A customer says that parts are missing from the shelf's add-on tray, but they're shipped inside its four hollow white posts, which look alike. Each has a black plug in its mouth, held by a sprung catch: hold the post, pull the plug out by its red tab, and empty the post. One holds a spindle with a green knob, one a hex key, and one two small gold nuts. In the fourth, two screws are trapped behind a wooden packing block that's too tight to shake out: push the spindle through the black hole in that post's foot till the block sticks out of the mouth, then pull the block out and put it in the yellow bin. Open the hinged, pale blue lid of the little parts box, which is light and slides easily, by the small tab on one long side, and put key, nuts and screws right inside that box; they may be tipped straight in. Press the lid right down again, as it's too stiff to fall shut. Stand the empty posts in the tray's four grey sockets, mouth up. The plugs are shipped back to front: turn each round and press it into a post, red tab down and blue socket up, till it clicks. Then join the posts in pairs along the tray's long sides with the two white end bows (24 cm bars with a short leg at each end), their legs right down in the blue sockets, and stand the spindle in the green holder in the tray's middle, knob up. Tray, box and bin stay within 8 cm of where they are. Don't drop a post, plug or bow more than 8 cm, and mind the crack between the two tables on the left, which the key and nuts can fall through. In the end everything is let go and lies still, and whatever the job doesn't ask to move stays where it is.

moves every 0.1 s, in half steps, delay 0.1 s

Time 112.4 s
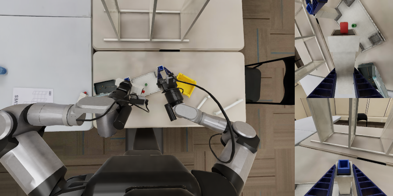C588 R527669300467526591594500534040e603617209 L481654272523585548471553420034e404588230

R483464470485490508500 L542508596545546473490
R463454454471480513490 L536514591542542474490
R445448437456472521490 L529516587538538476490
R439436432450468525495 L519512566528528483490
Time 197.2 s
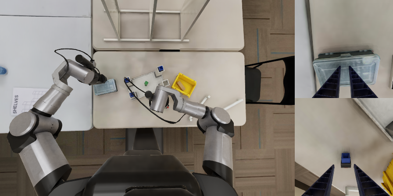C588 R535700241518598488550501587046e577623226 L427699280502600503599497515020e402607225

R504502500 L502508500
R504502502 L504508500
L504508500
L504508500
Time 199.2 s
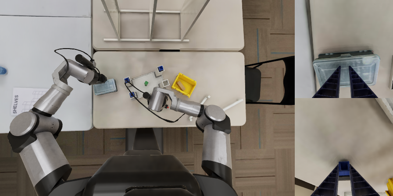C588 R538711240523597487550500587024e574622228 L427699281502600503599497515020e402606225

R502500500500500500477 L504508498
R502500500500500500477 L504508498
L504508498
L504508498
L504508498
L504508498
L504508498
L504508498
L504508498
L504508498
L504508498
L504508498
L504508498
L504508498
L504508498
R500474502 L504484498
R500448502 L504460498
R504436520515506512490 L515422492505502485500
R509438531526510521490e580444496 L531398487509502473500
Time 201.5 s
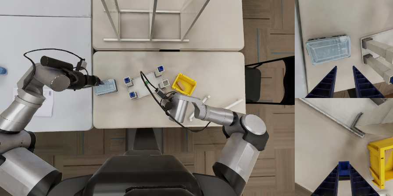C588 R543688254492596526567486573024e603605215 L437668272538592512591461513038e385592208

R528424553555522547490 L540402462514500456500
R528426553555524547490 L538410464512500461500
R529430547551524545490 L525436473507500473500
R531430549551524545490 L516458482504502481500
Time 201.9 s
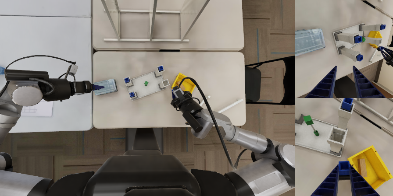C588 R548673267472573563582485555024e619596194 L444651266560577519577437509038e378584196

R533436547549524543490 L509480491503502492500
R535436549549524543490e490586380 L502496498
R532454537538518532490e477594396 L504500498
R535478525522516520490
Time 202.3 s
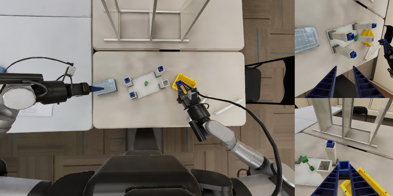C588 R554657278467532589593497536024e620604173 L445647264565574520574433507038e377581193

R513488513511508509490
R506498503
hold
hold
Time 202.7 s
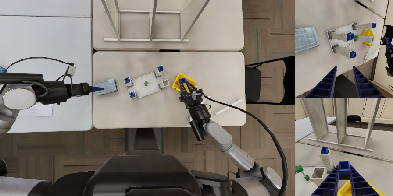C588 R556656279468526591594499533024e617611167 L445647264565574520574433507038e377581193

hold
R476504500
R452508499
R427510495498498504490
R419510494
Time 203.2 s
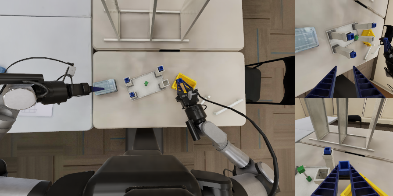C588 R550657279469526591594498533024e615615169 L445647264565574520574433507038e377581193

R425510496
R435510495
R462506498
R480504500
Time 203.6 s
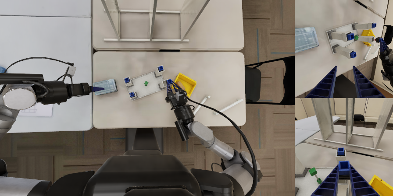C588 R535659278468526591594500533024e609625174 L445647264565574520574433507038e377581193

R492508501
R494512501
R496520500
R498528498
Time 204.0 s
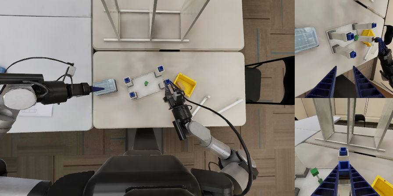C588 R534661279468526591594499533024e607627174 L445647264565574520574433507038e377581193

R500528498
R500522498
R500518498
R500520498
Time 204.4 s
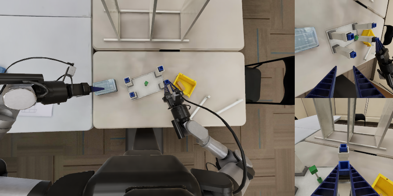C588 R534665278468526591594499533024e605629172 L445647264565574520574433507038e377581193

R498520498
R498518498
R500518498
R502522498
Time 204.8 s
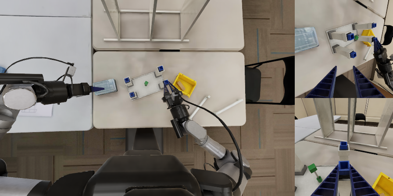C588 R534668279468526591594499534024e604631172 L445647264565574520574433507038e377581193

R500514498
R500506500
R500506498
R500504498
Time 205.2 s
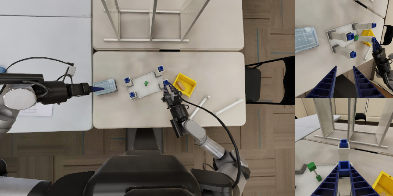C588 R534670278468526591594499534024e603631171 L445647264565574520574433507038e377581193

R500504498
R500504498
R500504498
R500504498
R500504498
R502504498
R502504500
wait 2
R502504500498498500517
R502504500498498500517
R502500500500500498513
R496492502
R496494502
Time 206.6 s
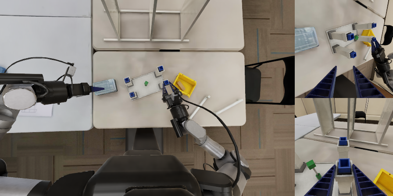C588 R534671278468527591594499534040e604631171 L445647264565574520574433507038e377581193

R498496502
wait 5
R503484494
R507468485
R508472483498502500500
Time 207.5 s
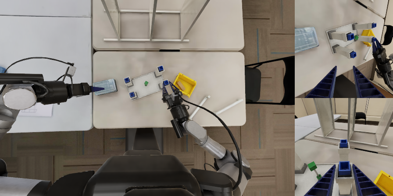C588 R534668278468527591594499534040e605630171 L445647264565574520574433507038e377581193

R509484485
R515496486494504503500
R523506486492508503500
R544518473484516502500
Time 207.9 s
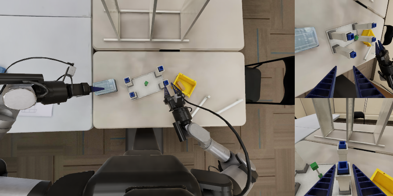C588 R537665275470528591595501531040e608626170 L445647264565574520574433507038e377581193

R561530464476522502500
R583538451468530505500
R604546439462538506500
R610548436460542506500e519462468
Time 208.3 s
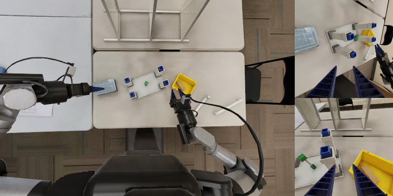C588 R552672267486546588599508511040e611621166 L445647264565574520574433507038e377581193

R610548436460542506500e517462474
R610546436462540506500
R612546438462540506500
R612546438460542504500
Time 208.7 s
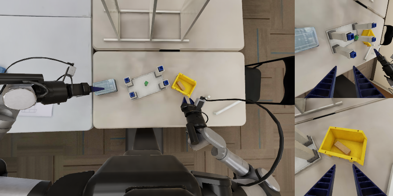C588 R578684251510573568595512473040e617610163 L445647264565574520574433507038e377581193

R616546438460542504500
R611544442462538504500
R607542445464536504500
R578528462476528502500
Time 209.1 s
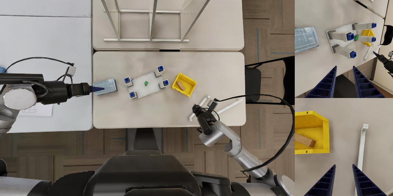C588 R600694238522590539583504444040e620600166 L445647264565574520574433507038e377581193

R556518476484520500500e502492504
R527512485492510501500
R510502499
hold
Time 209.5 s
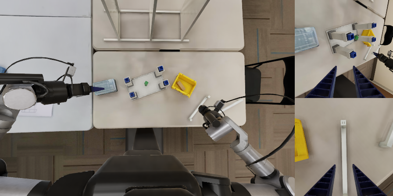C588 R607696235525592531578500437040e621598167 L445647264565574520574433507038e377581193

hold
hold
hold
hold
hold
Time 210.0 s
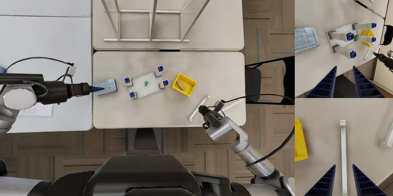C588 R607696235525592531578500437040e621600167 L445647264565574520574433507038e377581193

hold
R507524509
R514550517
R514556519
R514554519
R514548519
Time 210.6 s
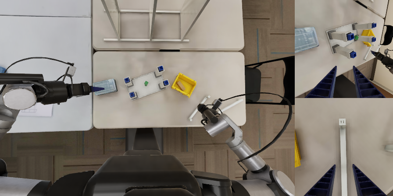C588 R609705238525592531578500437040e619605168 L445647264565574520574433507038e377581193

R512542517
R507524509
R502506504
R498500502500498500460
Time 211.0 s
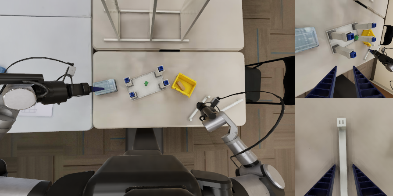C588 R611712240525592531578500437040e617611169 L445647264565574520574433507038e377581193

R498500502500498500460
R498500502500500500476
R498500502500500500486
R500500502500500500486
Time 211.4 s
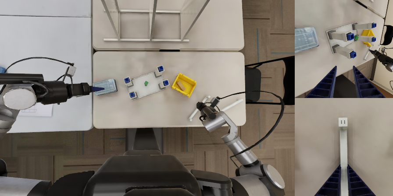C588 R611712240525592531578500437015e617611169 L445647264565574520574433507038e377581193

R500500500500500500486
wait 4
R500474500 L526498495491498493500
R500448500 L551498491482498486500
R485428495497508512490 L585498487473498477500
R469422489493516525490 L607498485467496471500
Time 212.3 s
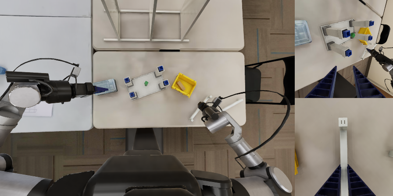C588 R610705240523593530577502436015e619605170 L453647263570570514568429515038e379586197

R452410487488526539490 L621496480463498470500
R436404480485536554490 L623496479461498470500
R434402483488538556490 L617496482463498470500
R435404479486538556490 L609498483465498471500
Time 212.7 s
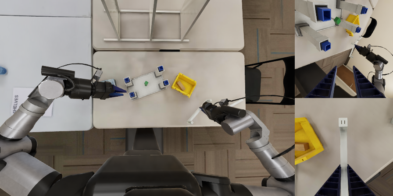C588 R594684235489598517553520418015e623588168 L481646258585552497549423541038e386601207

R434406481488538556490 L577498488476498480500
R432410487490538555490 L552498493485498488500
R427422493493534551490 L524498500493498493500
R424430500497532547490 L508500499
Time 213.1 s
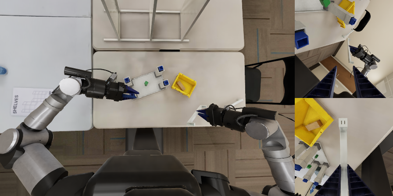C588 R580667231458589516523527407015e621588160 L493646256590542492540424551038e391609211

R416442505505526544490
R413452513508524541490
R406464522514520537490e480538466
R402472528519516532490e479540474
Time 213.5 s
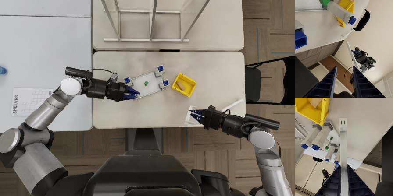C588 R562655234436571530494534406015e617597150 L493646256591541492539424552038e391609212

R397486533525512528490
R392494543529510523490
R387500550534508521490
R385506556538508516490
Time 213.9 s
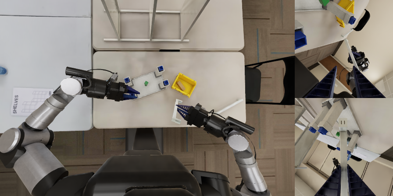C588 R541653243428550549478550416015e611610147 L493646256591541492539424552038e391609212

R385508556538508516490
R383508556538506516490
R393512555534508515490
R401510552531508513490
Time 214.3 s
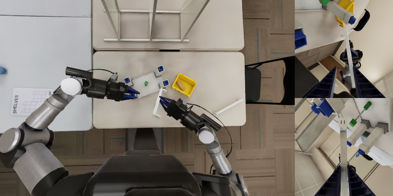C588 R518655255428526564467569436015e598630151 L493646256591541492539424552038e391609212

R427508538521506510490
R452506525513504507490
R479504512506502503490
R494502503
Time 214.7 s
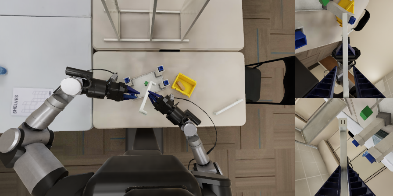C588 R504656262429512570461576448015e583643154 L493646256591541492539424552038e391609212

hold
hold
hold
L516508498
L532514499
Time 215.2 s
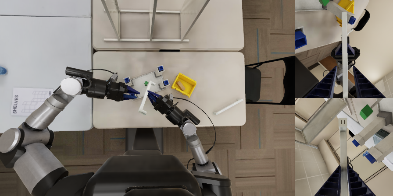C588 R504656262429511570461576448015e582643154 L494646256591541493539424552038e392610212

L540518494
L540516494
L535514492
L529512493
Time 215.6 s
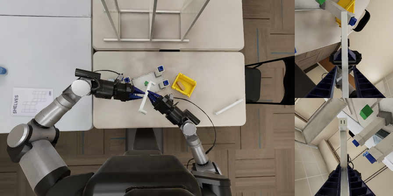C588 R504656262429511570461576448015e582643154 L501650256591541492539424552038e395613214

L516506494498502500461
L506500495498502500461
L500500500500500502476
L500500500500500502486
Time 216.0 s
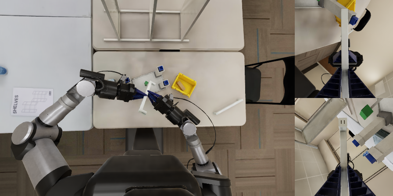C588 R504656263429511570461576448015e582643154 L504651255591541492539424552015e396614215

L500500500500500500486
L500500500500500500486
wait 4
R500500500500500500518
R500500500500500500518
R500500500500500500513
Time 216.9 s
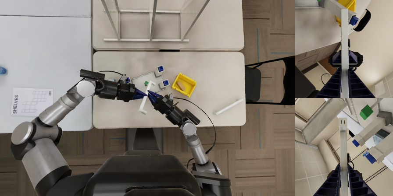C588 R504656263429511570460576448030e582643154 L504651255591541492539424553015e396614215

hold
hold
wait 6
R518494482
R537488464
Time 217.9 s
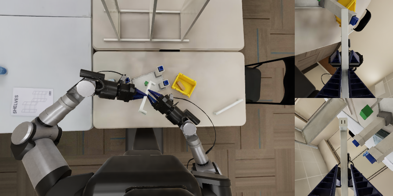C588 R505655261429510570460576448031e583642152 L504651255591541492539424553015e396614215

R550496461498500496500
R553498466497500494500
R566508477495500486511 L494498505513510505490
R579520484490498479511 L489498509525520509490
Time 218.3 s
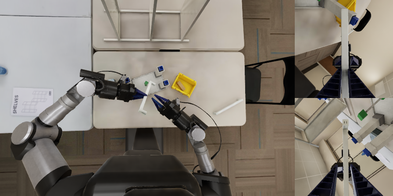C588 R514655255429514569463576447034e588636146 L504651255590542491541424550015e397613216

R601526486487498469506 L482496518540532516490
R619532484484498463500 L478494520550542519490
R627532483482496464500 L479492526552544521490
R627532485482498464500 L477494527553544523490
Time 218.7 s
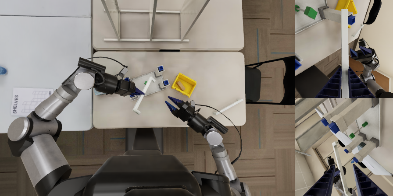C588 R536660251433537565481576438042e602622145 L499650258581557484559420511015e400607223

R629534485482498462500 L476494525555546523490
R629534483482498462500 L476494523555546523490
R631534484482498464500 L476494523555546523490
R631534482480498464500 L476492523555548523490
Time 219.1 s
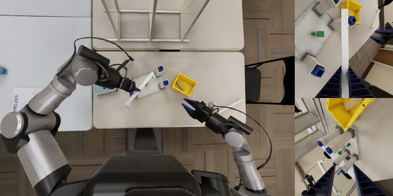C588 R566668247447564556505568427042e613605147 L493649264562578488565441452014e405598229

R631532484482498464500 L474492523555546523490
R631532484482498464500 L476492521555546523490
R633532482482498464500 L476494519552544521490
R631532482482498464500 L478494518548542519490
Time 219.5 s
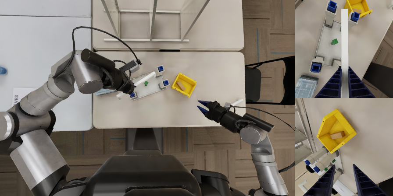C588 R590674244463581546521556420042e618596152 L488648269548588502551474418014e405592231

R631532482482498464500 L483496512536530514490
R631530482482498462500 L491498507523520510490
R629530483480498464500 L496502502511510505490
R627530483480498464500
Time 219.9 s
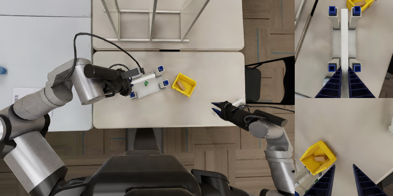C588 R620681240489594532537534414042e621588160 L485647272541590514534499406014e403589230

R629530483482498464500
R627528483482498466500
R623526483482498466500
R615524486485498467500
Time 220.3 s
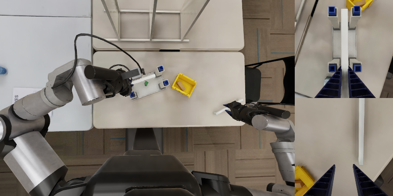C588 R647688236514597520545511411042e623586169 L485647272541590514534500406014e403589230

R583518489490498477500
R554514494492498485500
R526506497495500492500
R506500501
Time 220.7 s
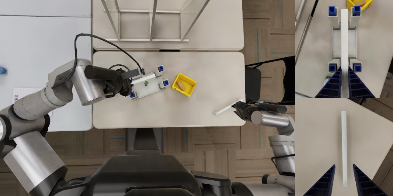C588 R659690235526596514547500412042e623589174 L485647272541590514534500406014e403589230

hold
hold
hold
L514512519
L528522537
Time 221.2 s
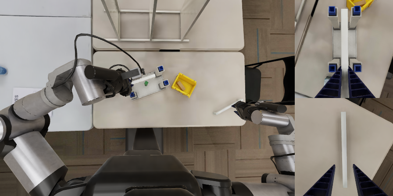C588 R659690235526596514547500412042e623589174 L486647272541590515534500406014e404590231

L539530550
L544536558
L542536556500500498490
L538530552
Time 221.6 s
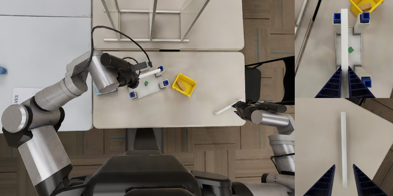C588 R660690235526596514547500412042e623589174 L495655284542590514533500406014e415594236

L522520534
L512512519
L505514510
L504516504
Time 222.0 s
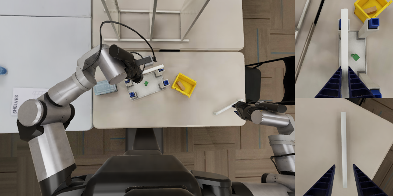C588 R660690235526596514547500412042e623589174 L499658289542589515533500406014e421596238

L500520500
L500522500
L500522500
L500522498
